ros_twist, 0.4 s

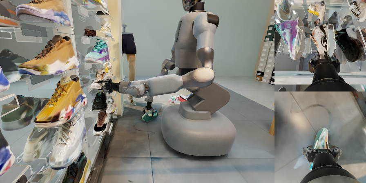R 286 -380 47, 6 1 -100, 84 -53 5, 103. L 672 244 588, 93 -37 -2, -1 2 -100, 34. Camera 391 1147 831, 1 -95 -30, -100 -2 0

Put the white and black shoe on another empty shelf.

right_twist: {linear: {x: -0.002, y: 0.000, z: -0.001}, angular: {x: 0.00, y: 0.00, z: 0.00}}
right_gripper: {position: 0.103}
left_twist: {linear: {x: 0.000, y: -0.001, z: 0.000}, angular: {x: 0.00, y: 0.00, z: 0.00}}
left_gripper: {position: 0.000}
